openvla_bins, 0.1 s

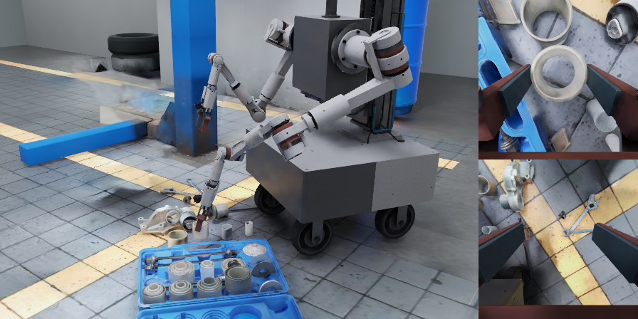R -174 -132 2172, -26 94 23, -32 -31 89, 78. L -152 256 1891, -28 88 38, 20 -33 92, 62. Camera 980, 0 -94 -34

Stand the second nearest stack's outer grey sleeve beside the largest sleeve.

128 128 128 128 128 128 255 128 131 133 128 128 128 166
